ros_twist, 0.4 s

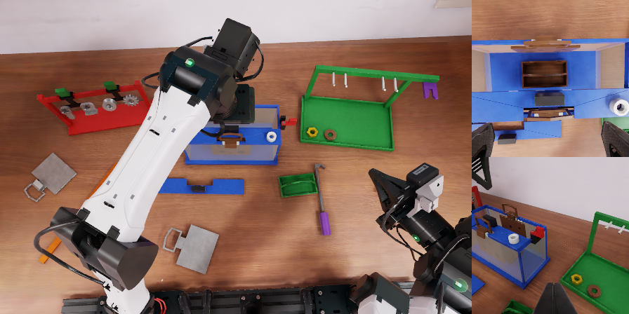R 231 -237 253, 85 48 -20, 50 -87 1, 0. L 385 37 243, 34 -9 -94, -5 -100 8, 72. Camera 72 27 797, 35 -1 -94, -4 -100 0

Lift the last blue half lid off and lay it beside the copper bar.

right_twist: {linear: {x: 0.000, y: 0.000, z: 0.000}, angular: {x: 0.00, y: 0.00, z: 0.00}}
right_gripper: {position: 0.000}
left_twist: {linear: {x: 0.011, y: -0.007, z: -0.062}, angular: {x: 0.08, y: 0.14, z: -0.01}}
left_gripper: {position: 0.072}
